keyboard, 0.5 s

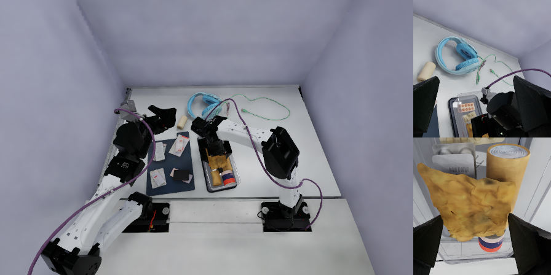R 47 779 345, 7 99 12, 97 -9 22, 86. L -164 525 417, 17 1 99, 77 -62 -13, 96. Camera 846, 0 86 51, 100 0 0

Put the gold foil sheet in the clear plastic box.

R> f7 s1 x13
